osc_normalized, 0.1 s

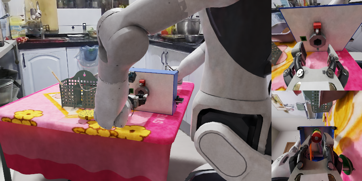R 457 -135 90, 32 95 -1, -1 0 -100, 34. L 369 44 89, 18 -98 -1, -98 -18 -1, 72. Camera -159 890 395, 52 -81 -28, -84 -54 0

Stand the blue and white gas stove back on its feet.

[0.000, 0.000, 0.000, 0.000, 0.000, 0.000, 1.00, 0.002, -0.025, -0.001, -0.002, 0.008, 0.013, -0.15]
